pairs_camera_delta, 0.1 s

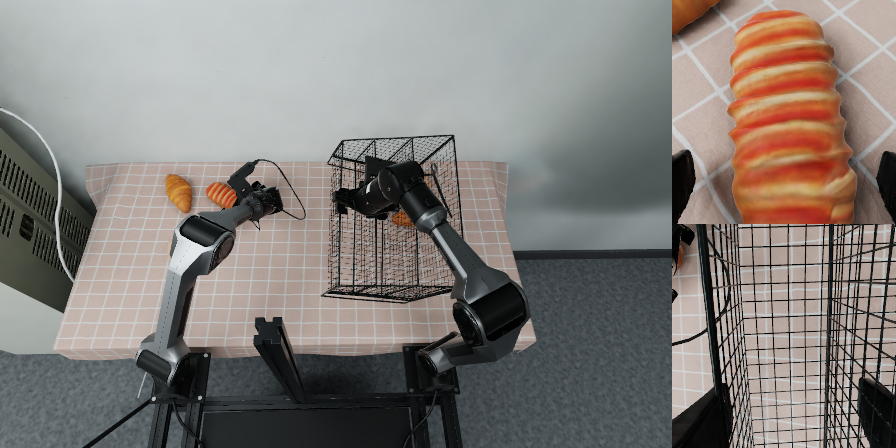R 40 -31 888, -33 22 92, 94 14 31, 67. L -291 -59 1164, -57 0 82, 63 -65 43, 100. Camera 1003, 2 -50 -87

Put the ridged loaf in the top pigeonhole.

R: position x=+5 y=-19 z=-4 rotation rx=-3.9 ry=-5.6 rz=+11.9 grip=-38 | L: position x=-5 y=-6 z=+6 rotation rx=+0.9 ry=+0.8 rz=+0.6 grip=-42
